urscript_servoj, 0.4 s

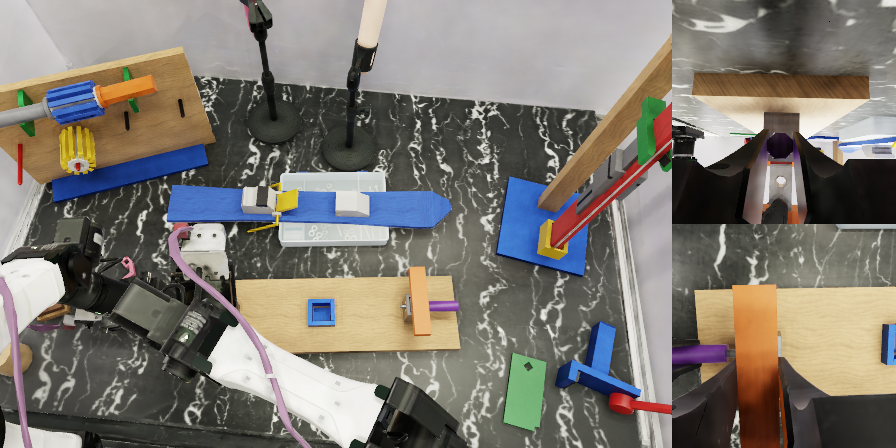R joints 68 130 117 -52 38 53, 263 152 119, 69 9 -72, 12 -99 -1, 26. L joints 10 93 48 -47 28 -87, 252 231 51, 4 -48 -88, 99 11 -2, 17. Camera 57 -41 893, 41 3 -91, 10 -100 1
servoj([1.1929, 2.2617, 2.0393, -0.9053, 0.6570, 0.9257]) # right
rq_move(183) # right
servoj([0.1699, 1.6279, 0.8331, -0.8251, 0.4971, -1.5098]) # left
rq_move(208) # left

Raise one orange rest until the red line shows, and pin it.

rq_move(255) # right
servoj([0.1114, 1.6021, 0.7909, -0.7561, 0.5097, -1.5894]) # left
rq_move(255) # left
